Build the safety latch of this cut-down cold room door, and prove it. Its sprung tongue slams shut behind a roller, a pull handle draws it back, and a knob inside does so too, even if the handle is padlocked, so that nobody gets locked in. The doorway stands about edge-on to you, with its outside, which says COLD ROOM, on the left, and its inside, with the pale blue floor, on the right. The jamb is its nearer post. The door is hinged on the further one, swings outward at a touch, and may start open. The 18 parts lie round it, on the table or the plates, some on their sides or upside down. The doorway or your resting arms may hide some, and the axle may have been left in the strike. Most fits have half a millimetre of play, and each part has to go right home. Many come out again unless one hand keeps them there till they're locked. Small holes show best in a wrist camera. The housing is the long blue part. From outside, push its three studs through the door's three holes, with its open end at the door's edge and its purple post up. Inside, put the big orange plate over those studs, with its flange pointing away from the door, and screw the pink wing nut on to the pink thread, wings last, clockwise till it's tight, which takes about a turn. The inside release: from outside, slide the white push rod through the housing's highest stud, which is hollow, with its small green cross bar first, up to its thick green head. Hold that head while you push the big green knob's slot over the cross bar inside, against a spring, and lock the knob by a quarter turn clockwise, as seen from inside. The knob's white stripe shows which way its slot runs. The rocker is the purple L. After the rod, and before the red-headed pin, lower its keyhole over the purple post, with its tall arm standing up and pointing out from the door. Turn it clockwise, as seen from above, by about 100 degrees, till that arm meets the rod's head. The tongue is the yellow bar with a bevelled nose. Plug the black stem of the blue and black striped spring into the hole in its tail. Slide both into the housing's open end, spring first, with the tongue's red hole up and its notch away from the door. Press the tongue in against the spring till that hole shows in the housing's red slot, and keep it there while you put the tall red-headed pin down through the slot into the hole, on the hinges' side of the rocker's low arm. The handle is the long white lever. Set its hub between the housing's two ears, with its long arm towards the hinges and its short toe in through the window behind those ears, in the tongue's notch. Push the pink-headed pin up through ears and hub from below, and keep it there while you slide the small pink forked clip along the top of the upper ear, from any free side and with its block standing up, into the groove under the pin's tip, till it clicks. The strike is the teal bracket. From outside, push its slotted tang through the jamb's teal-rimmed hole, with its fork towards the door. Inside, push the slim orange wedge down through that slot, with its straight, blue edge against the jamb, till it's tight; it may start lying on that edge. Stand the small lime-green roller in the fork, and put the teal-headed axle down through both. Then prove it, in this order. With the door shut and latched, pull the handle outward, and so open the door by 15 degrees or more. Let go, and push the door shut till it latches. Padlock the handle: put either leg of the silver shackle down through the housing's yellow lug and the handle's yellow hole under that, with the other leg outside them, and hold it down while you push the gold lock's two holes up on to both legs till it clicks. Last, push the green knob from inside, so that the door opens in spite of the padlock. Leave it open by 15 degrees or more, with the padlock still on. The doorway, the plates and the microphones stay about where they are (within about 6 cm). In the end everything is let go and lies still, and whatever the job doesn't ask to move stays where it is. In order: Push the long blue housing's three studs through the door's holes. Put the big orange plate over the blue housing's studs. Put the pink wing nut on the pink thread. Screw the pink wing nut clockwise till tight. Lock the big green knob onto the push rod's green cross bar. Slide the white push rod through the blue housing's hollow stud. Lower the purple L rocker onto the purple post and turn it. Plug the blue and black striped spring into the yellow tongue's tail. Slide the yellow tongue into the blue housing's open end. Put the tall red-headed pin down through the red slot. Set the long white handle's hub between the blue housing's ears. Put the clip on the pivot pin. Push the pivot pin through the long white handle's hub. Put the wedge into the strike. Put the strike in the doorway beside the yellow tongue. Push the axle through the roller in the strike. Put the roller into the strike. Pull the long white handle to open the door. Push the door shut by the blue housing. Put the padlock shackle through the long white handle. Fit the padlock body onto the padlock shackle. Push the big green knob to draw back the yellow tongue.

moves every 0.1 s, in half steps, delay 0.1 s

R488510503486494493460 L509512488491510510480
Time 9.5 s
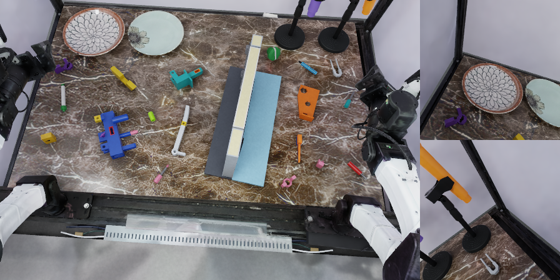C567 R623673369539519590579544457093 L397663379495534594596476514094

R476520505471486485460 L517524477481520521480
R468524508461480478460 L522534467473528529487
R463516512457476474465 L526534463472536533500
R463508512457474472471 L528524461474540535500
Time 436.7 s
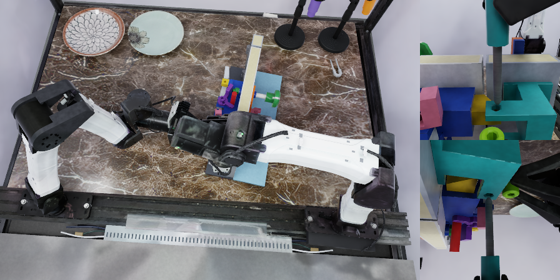C567 R512674337497572569400499496012 L508696338598499479479499402015

L498498496
L500496498
L500496498
L500496500
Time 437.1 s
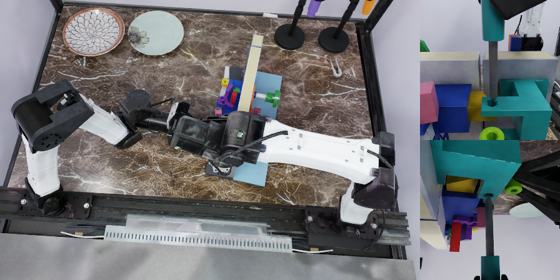C567 R512674337497572569400499496012 L507696337598499478478499402015

L500496500
L500496500
L500496500
L500496500
L500496500
hold
L506498500502498502490
L512502499
L512504499
L514508499
L516508501500496504490
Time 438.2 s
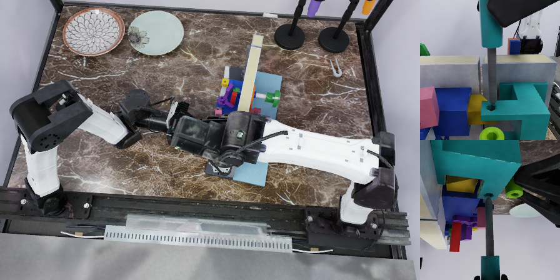C567 R512674337497572569400499496012 L507695337598499478478500402015

L518508501500496506490
L520506501502496506490
L522504501
L522498501
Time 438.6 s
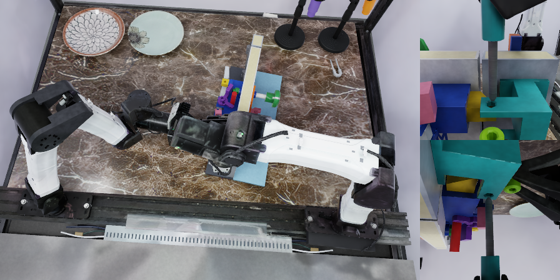C567 R512674337497572569400499496012 L508696337598500478478498402015

L520496501504500500490
L516494501
L514496501
L512498501
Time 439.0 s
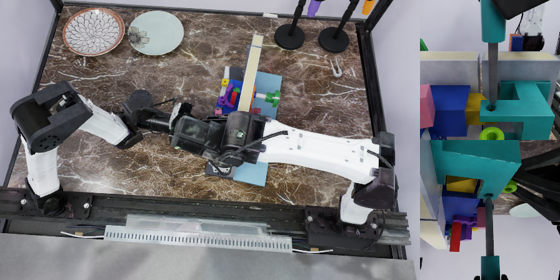C567 R512674337497572569400499496012 L509696336598501479479498402015

L512498501
L512498501
L512498501
L508502500
L506500502
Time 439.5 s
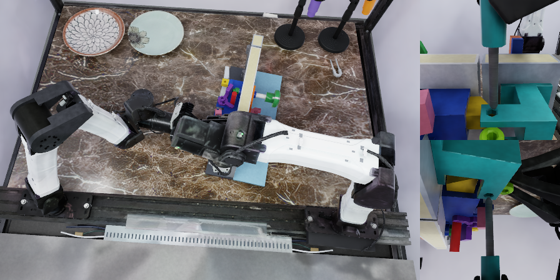C567 R512674337497572569400499496012 L510696336598501478478499402015

hold
hold
hold
hold
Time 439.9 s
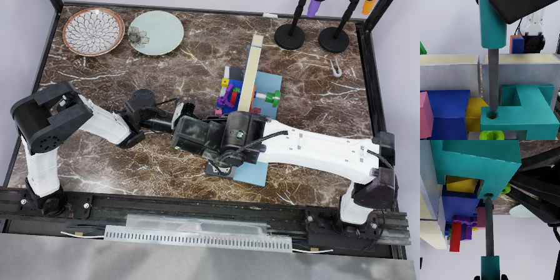C567 R512674337497572569400499496012 L510696336598501478478499402015

L506502500
L510502500
L512502497
L514500497
L512500495
L512500495
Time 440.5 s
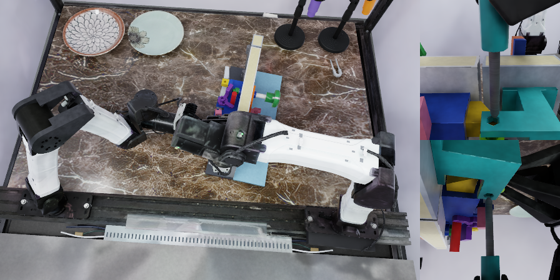C567 R512674337497572569400499496012 L512696336598501479479499402015

L510500498
L506500498
hold
hold
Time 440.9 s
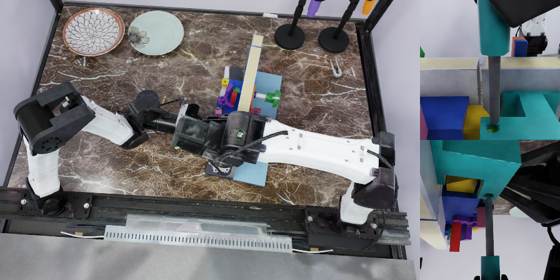C567 R512674337497572569400499496012 L513696336598502479479499402015

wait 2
R500502500502500502490
R500504500
R502508500
R504510500
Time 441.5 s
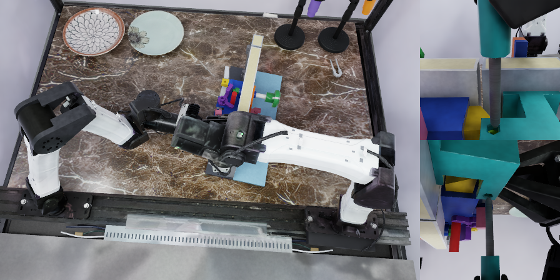C567 R512674337496572569400499496012 L513696336598501479479499402015

R504510500
R504504500
R504502498
R504498498
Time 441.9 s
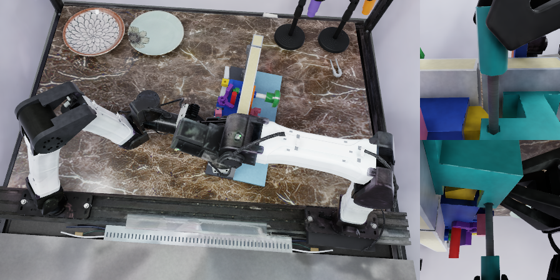C567 R512676337497572570400500496012 L513696336598501479479500402015

R504496498
R504496498
R504494498
R504494498
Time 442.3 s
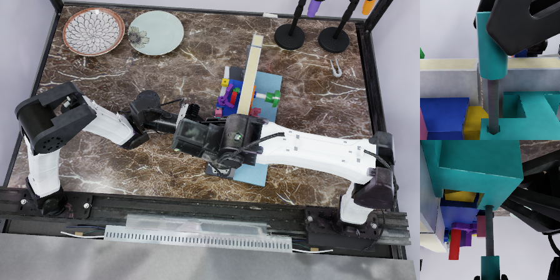C567 R512676337497572570400500496012 L513696336598501479479500402015

R504494498
R502496498
hold
hold
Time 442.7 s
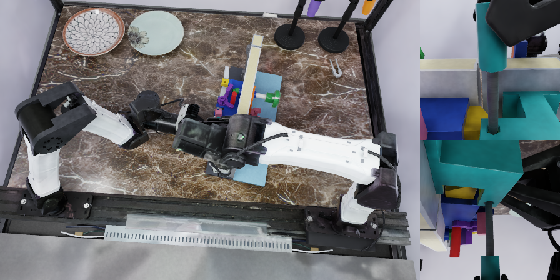C567 R512676337496571570400498496012 L513696336598501479479500402015

hold
R500506500
R500508502
R500514502
R502516504500500496490
R502512504
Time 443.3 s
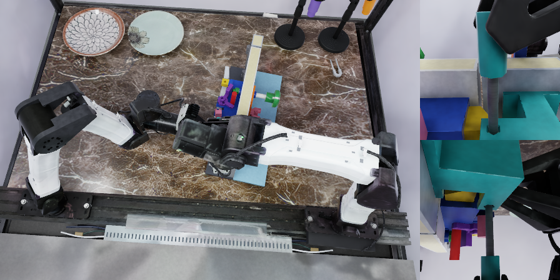C567 R512677337496571570400498496012 L513696336598501479479500402015

R502506502
R502506502
R502506502
R502506502
R502506502
R502506502
R502506502
R502506502
R502506502
R502506502
R502506502
R500506500
R498512500500500500490 L500500500498500498514
R496518502500500502490 L500500500498500498508
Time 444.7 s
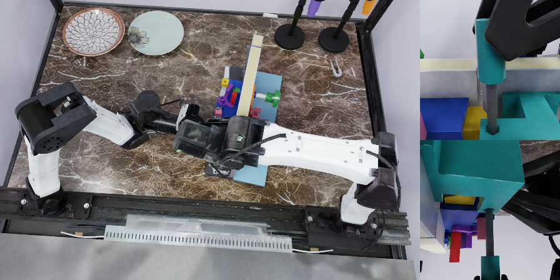C567 R512677337496571570400498496012 L513696336598501479479500402016

R496526502 L500500500500500498506
R496526502
R496520502 L482502503
R496516502 L466502506
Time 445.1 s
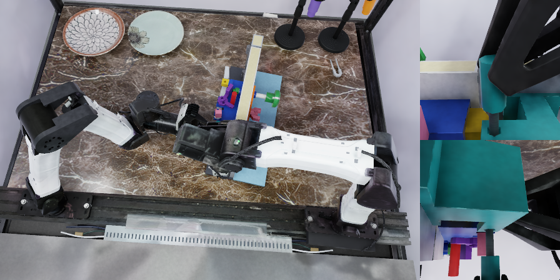C567 R512682337496571570400499496012 L513695336598500479479500402023

R498508500 L460502504500504502500
R498504500 L458500510
R498502500500500502490 L462492510
L468490506
